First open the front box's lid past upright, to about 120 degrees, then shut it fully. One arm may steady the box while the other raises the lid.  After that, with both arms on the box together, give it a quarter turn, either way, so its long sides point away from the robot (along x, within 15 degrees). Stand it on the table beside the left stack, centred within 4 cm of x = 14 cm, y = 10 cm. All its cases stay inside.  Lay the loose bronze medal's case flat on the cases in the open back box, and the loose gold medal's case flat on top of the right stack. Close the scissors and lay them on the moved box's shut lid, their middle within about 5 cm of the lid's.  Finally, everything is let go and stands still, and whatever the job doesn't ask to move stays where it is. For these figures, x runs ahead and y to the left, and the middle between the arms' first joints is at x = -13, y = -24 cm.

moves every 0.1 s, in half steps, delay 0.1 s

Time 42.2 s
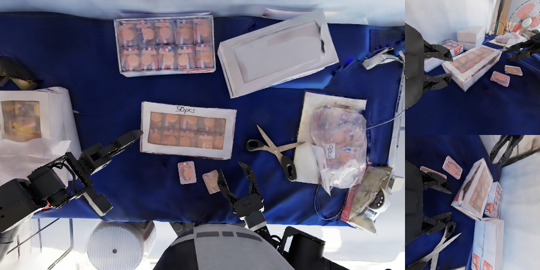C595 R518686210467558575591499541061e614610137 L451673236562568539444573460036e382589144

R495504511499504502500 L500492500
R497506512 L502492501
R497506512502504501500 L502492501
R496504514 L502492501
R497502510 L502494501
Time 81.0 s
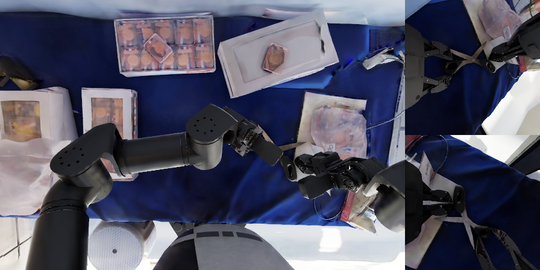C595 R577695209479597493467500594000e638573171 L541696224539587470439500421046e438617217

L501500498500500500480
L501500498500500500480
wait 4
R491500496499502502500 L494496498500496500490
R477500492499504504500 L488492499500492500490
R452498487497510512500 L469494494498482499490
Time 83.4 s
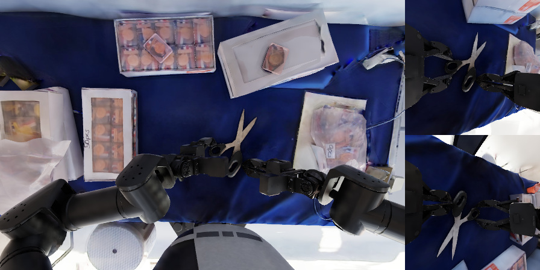C595 R530694207443582503505500600000e631592176 L509695218550587501502501400046e406622185

R452498508501512511500 L474496497500480500490
R447496505501510511500 L470500494498480499490
R472498503500506506500 L487498495499490498490
R480498505501504504500 L488500499500492500490
R478500507500506506500 L488498499500490500490
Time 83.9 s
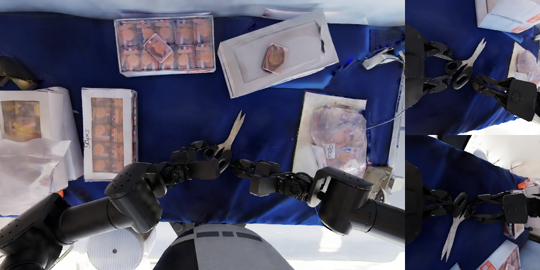C595 R521694208438578507512500599000e629598176 L503695217550587507514500401046e404622176

R474498506500506506500 L486498496500490500490e498502468
R480498505501504504500 L488498499500492500490
R484496504501504504500 L492500498498494499490
R488498505 L496498499501494498490
R489498503501502502500 L496498501
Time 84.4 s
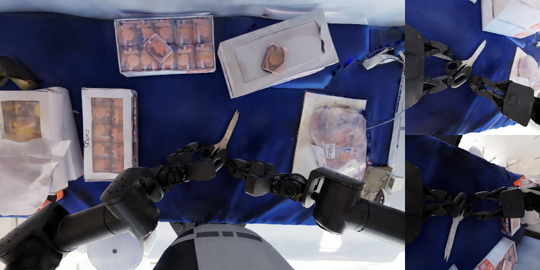C595 R516694209435576510516500599000e627601176 L500695217549587510521500402046e403622171

R488498505501502502500 L497498497500496500490
R488498505501504502500 L496498499500496500490
R488498505 L496498499498496499490
R491496504
R493496502 L502496499
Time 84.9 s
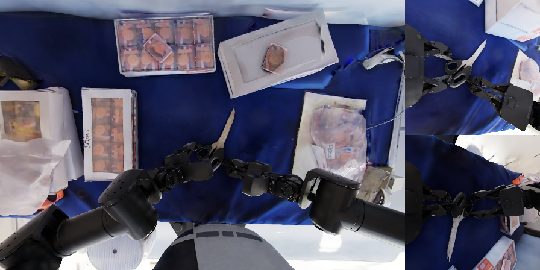C595 R514695209435575512518500598000e626602176 L499695217548587512524500403046e403622169

R497496503 L505496497
R497496503 L505496497
R499496504 L505496497
R499496504 L505496497
R497496503 L505496497
R497496503 L504498499
R497496503 L504498499
R497496503 L504498499
R497496503 L504498499
R497496503 L504498499
R497496503 L504498499
R497496503 L504498499
R497496503 L502498499
R497498503 L503498497
L503500497
L503500497
L503500497
hold
R526468503499500502514 L471468499501494498490
R555438504499500502508 L440436499501488498490
R568446524502500499522 L424442507503476503490
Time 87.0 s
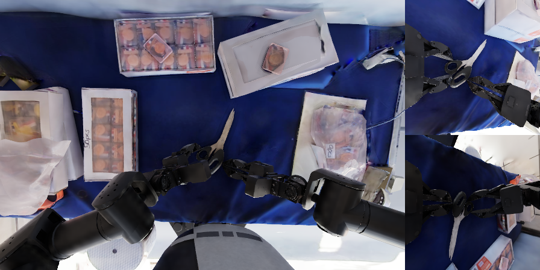C595 R516690209434574512518501598004e628599175 L497690215550586512527498404046e401621166

R561464537501500498517 L426462514503468505490
R541480533501500498513 L451480504499476502490
R542482538501500498524 L450480508501472502490
R547480541499500498520 L440478507501466504490
R540490537501502496515 L458486503499476502490
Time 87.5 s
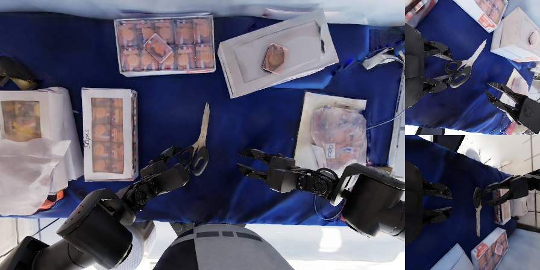C595 R527680217433573511517501598032e634586174 L484681216545586524548499412046e399617152

R538486537501502496524 L455484505501474502490
R546480539499500498521 L443480506501466502490
R539486539503502497515 L455486505499476502490
R538486537501502498525 L451488504499476504490
R544480538498500499520 L439482505501468504490
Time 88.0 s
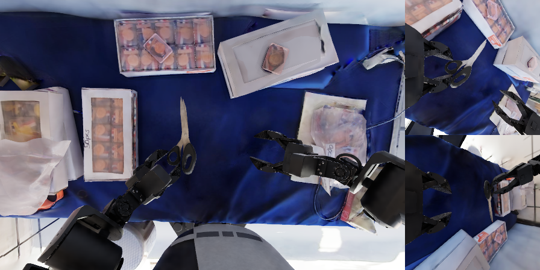C595 R535675226433574512518500598062e636580174 L475676217539586533566499425046e404615137

R541486540501502496515 L451486504501476504490
R521498516501502496506 L446492502499474504490
R507504498 L431488505499466502490
R507506498 L415492502499462504490
R507506498 L411496501499464504490
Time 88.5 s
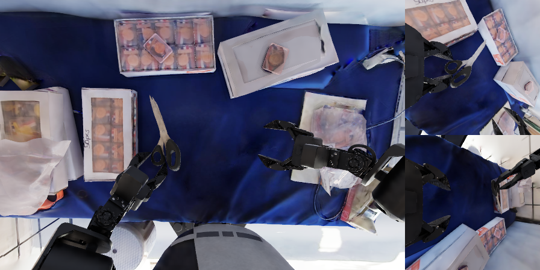C595 R539672231433574512518500598080e637577174 L463672218530586541583498444046e413614124

R509506498 L427500503500474506490
R509506498 L423504502500474506490
R507506498 L421506500499472504490
R507506498 L422510498499474504490
R507506498 L424510499499474504490
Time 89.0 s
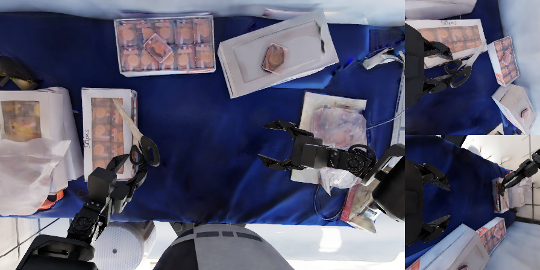C595 R539672231433574512518500598080e637577174 L447671219519586548593499465046e420610115

R507506498 L427512495497474503490e520498489
R507506498 L431510496497476503490e512500495
R507504498 L438508498498482506490
R505504497 L455516498498490506490
R502502499 L468522498499494504490
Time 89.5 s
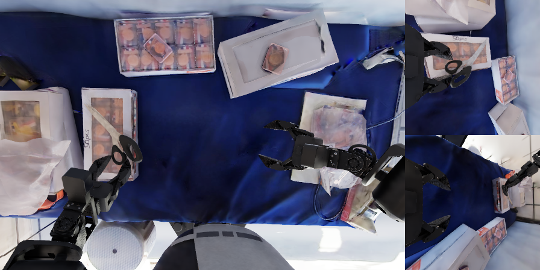C595 R540673231434574512518500598080e637577174 L434672219511586550598499481046e425609112

L470522496497494503490
L473520493497496503490e478486498
L476516498e471482499
L471516492497496505490
L479514494
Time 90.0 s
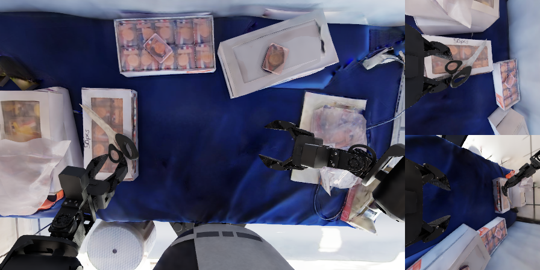C595 R540673231434574512518500598080e637577174 L431676219509586550599499484046e423607111

L485512496e479486501
L488514497e471482501
L480512491497500503514
L480510489497500503510
L483506493499500504508
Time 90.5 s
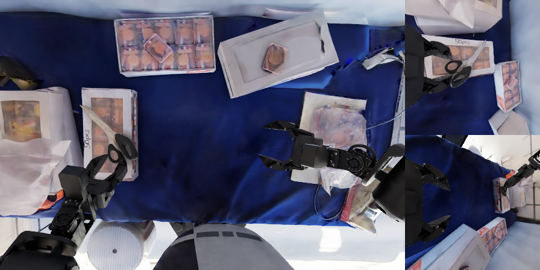C595 R540673231434574512518500598080e637577174 L430677219509586550599498485050e420605111

L487506495
L489506493
L487506495
L487506495
L489506495
L489506495
L487506495
L489506495
L489506495
L487506495
L489506495
L489506495
L490480491
L491452485
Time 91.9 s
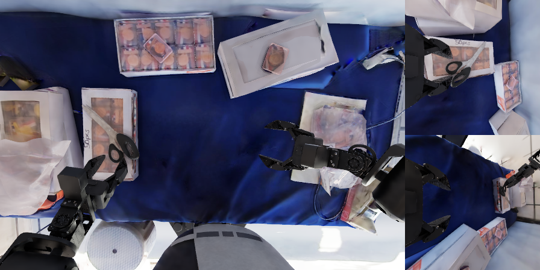C595 R540673231434574512518500598080e637577174 L429677218509586550599498485055e419605111

L500434516499498504510
L504434547501498504510e478584591
L505424576507498504518e415558620
L494426569502498507513e357496618
L489440551500498506509e378484594
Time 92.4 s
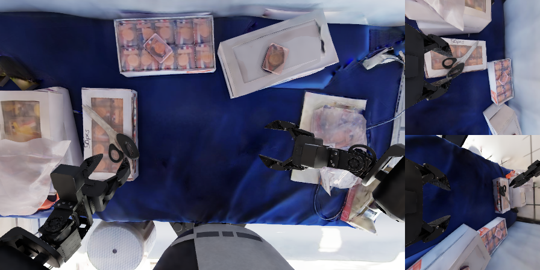C595 R540673231434574512518500598080e637577174 L435665222510586550599497484069e417614121

L483454535498498506500e412482568
L476474519497498505500e448488542
L479496509
L487504501
L490504499
